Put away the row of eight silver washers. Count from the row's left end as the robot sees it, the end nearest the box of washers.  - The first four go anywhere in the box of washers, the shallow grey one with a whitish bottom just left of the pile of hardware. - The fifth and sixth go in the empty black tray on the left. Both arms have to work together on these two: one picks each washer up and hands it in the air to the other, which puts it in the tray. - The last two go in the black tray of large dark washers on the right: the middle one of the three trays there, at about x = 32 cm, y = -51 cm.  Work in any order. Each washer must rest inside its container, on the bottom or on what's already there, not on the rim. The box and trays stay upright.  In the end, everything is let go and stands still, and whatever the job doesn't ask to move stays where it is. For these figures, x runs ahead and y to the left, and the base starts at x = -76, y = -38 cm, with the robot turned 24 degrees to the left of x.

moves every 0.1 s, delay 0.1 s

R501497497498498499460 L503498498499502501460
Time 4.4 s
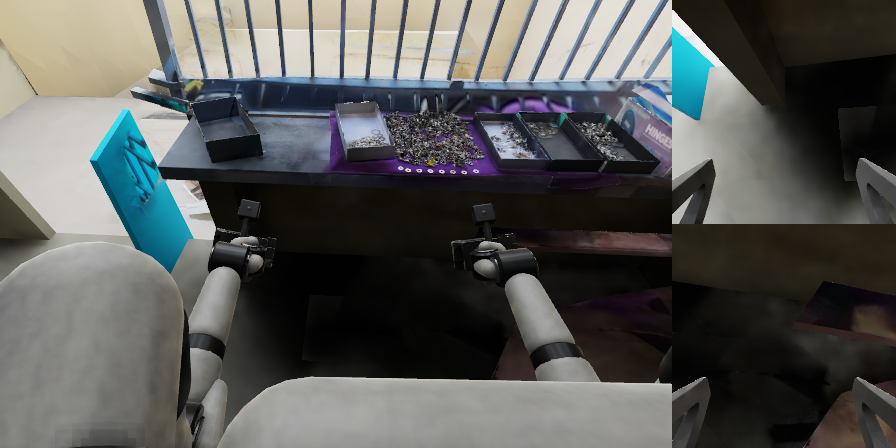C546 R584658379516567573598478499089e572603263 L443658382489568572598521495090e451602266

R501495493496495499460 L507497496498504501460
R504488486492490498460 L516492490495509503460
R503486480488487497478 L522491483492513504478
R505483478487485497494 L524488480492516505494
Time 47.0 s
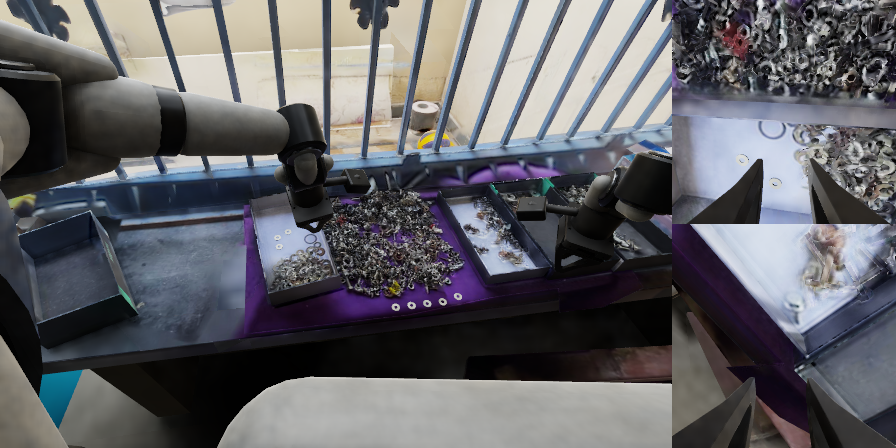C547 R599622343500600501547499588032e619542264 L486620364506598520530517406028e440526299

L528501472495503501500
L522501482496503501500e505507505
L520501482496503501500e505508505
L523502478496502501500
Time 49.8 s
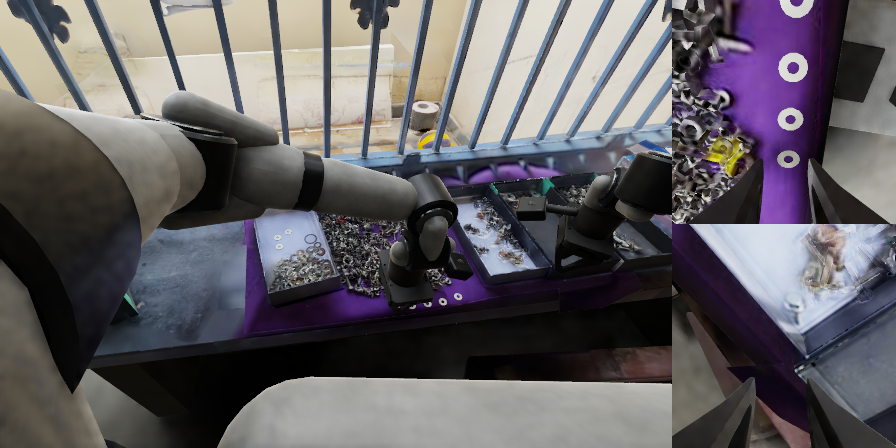C547 R599622343500600501547499588032e619542264 L525635329500600501517501401028e464543309

L501505498
L500505498
L500505498
L500504498
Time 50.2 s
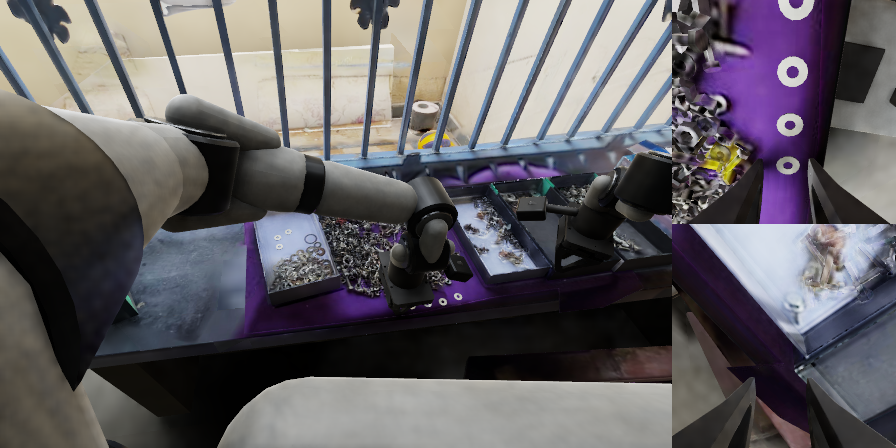C547 R599622343500600501547499588032e619542264 L525637329500600501517501401028e464543309

L500503497
L500502497
L500502497
L500502497
L500502497
L500501498
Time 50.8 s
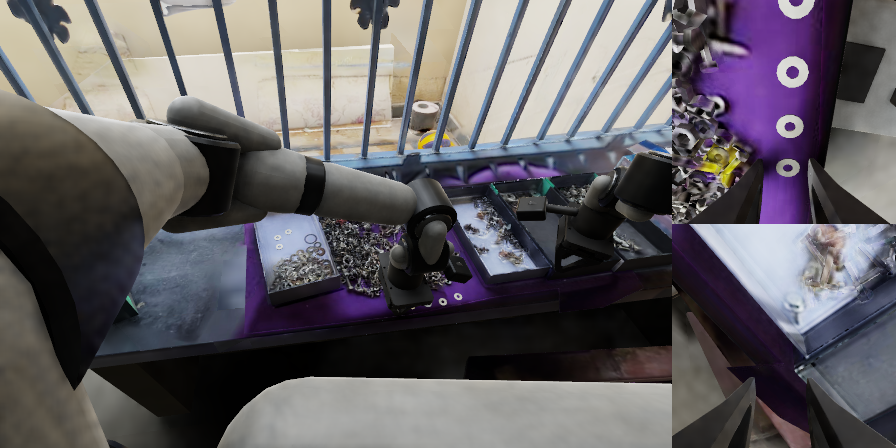C547 R599622343500600501547499588032e619542264 L525637329499600501517501401028e464544309

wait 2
L500501499
L500502499
L500502499500501500481
L501501499500501500481
L499502499500500500491
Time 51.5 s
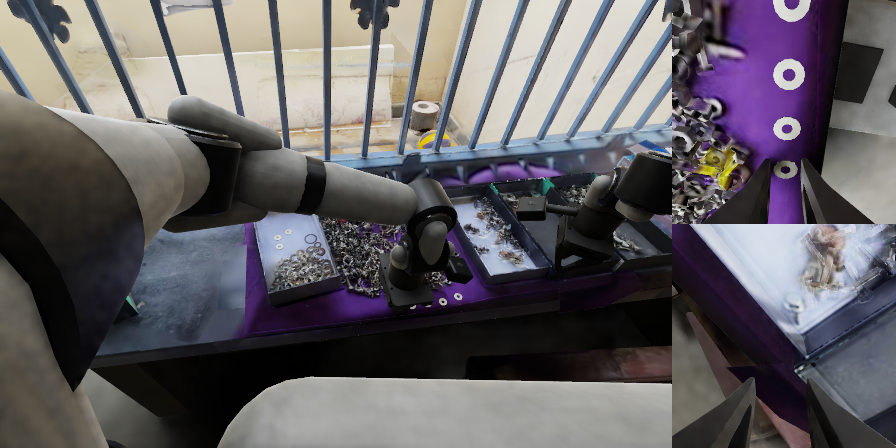C547 R599622343500600501547499588032e619542264 L526637329500600500516500401016e464543309

L498501500
L498501500
hold
L499489500501499500506
L499477500503498499500
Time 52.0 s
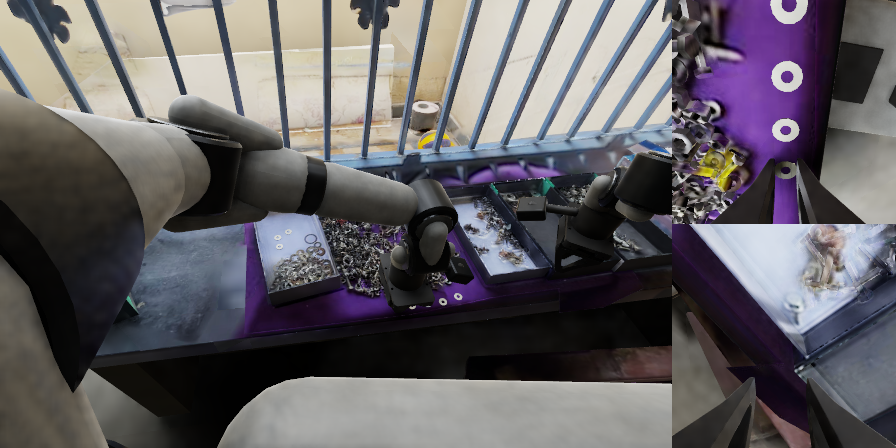C547 R599622343500600501547499588032e619542264 L526637328500600500516500401013e464543309

L493460505505496499500
L487448515507495499500
L475464523507495499500
L468484526506496499500e478474492
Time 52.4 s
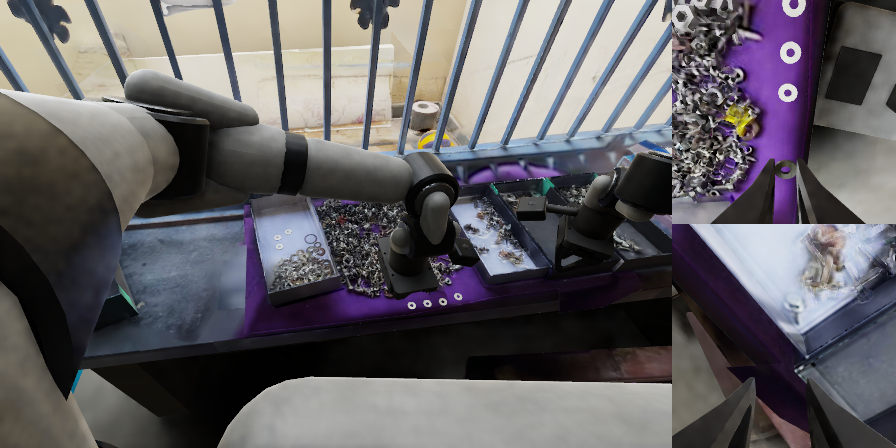C547 R599622343500600501547499588032e619542264 L524623329503600505520505402013e458537308

L466493527505496499500e479479491
L477494518504498501500
L479494519504498500500
L478495521504498498500
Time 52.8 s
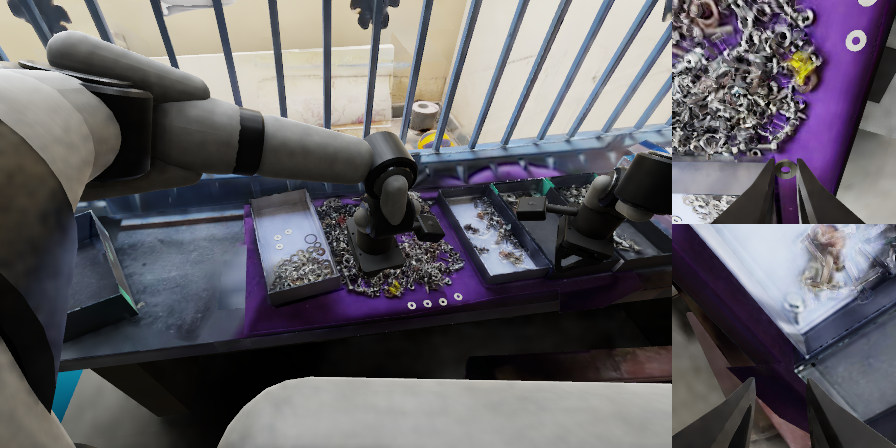C547 R599622343500600501547499588032e619542264 L513622337502600510525509404013e451531305

L469495527506496499500
L475497518504497500500
L478497516503498500500
L474496522504497499500
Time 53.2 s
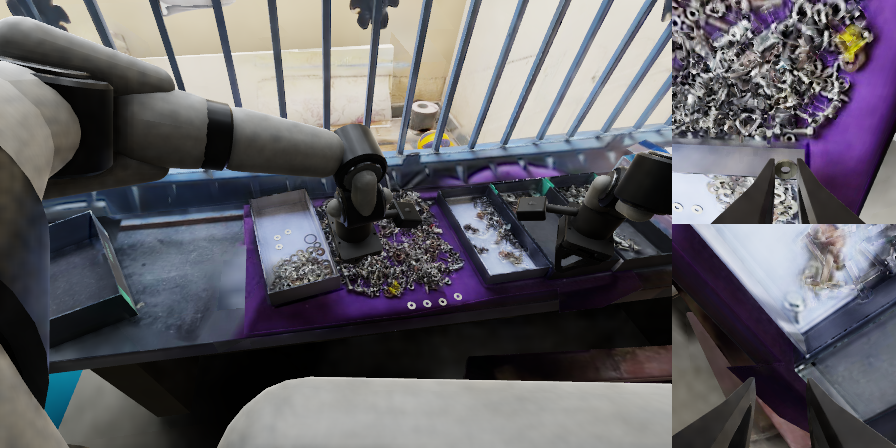C547 R599622343500600501547499588032e619542264 L505621344505599514528512405013e445528302

L467496527505496499500
L474497519504497500500
L476497518504497500500
L474496522505497499500
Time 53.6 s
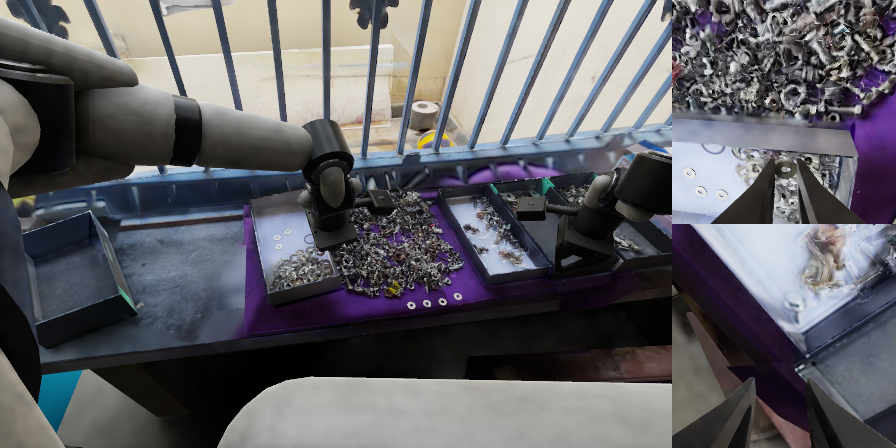C547 R599622343500600501547499588032e619542264 L496621351506598518531515406013e441526300

L467496526505496500500
L474496518504497501500e489501494
L477498517504498500500e489504494
L476501520503497498500
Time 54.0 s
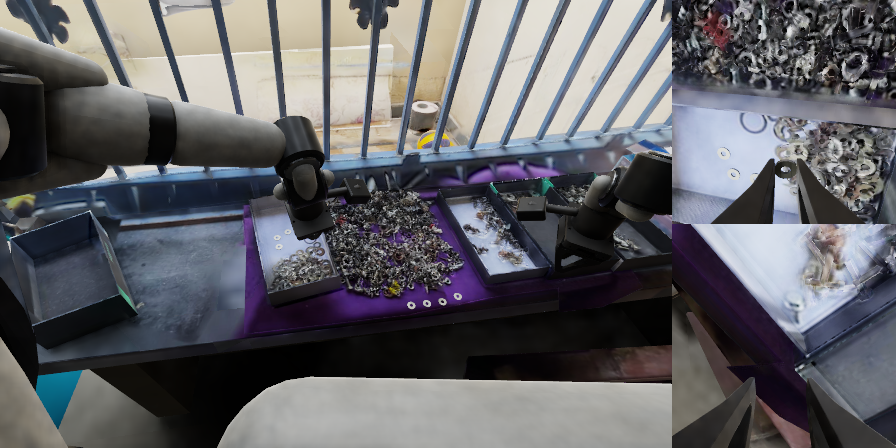C547 R599622343500600501547499588032e619542264 L486621359506597524534521408013e438526297

L470503523504496498500
L477499518504497500500
L485507511
L490514510502499500500
